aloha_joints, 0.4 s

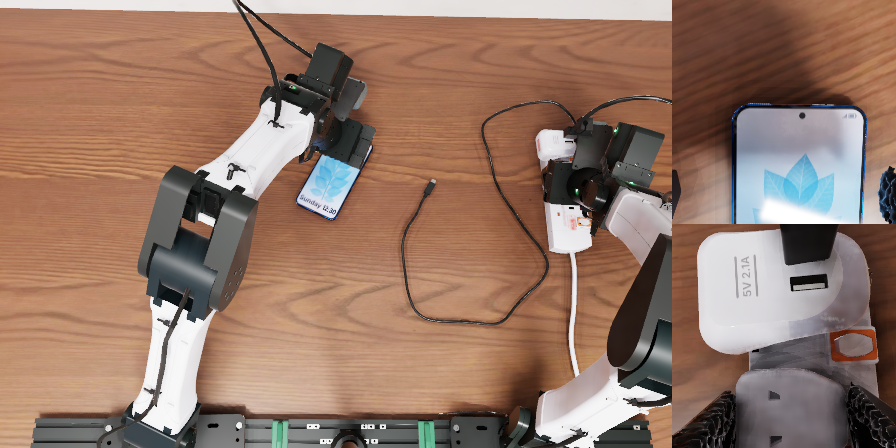R joints -18 107 57 -8 -10 -13, 419 -357 38, 56 0 -83, -3 -100 -2, 48. L joints -25 131 102 -39 9 0, 472 17 39, 27 -28 -92, -44 -89 14, 89. Camera 29 37 898, 33 -2 -94, 1 -100 2
[-0.439, 2.289, 1.774, -0.678, 0.156, -0.009, 0.99, -0.311, 1.860, 0.999, -0.136, -0.182, -0.231, 0.53]

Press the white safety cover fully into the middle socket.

[-0.439, 2.289, 1.774, -0.678, 0.156, -0.009, 1.00, -0.306, 1.844, 1.023, -0.160, -0.184, -0.229, 0.81]
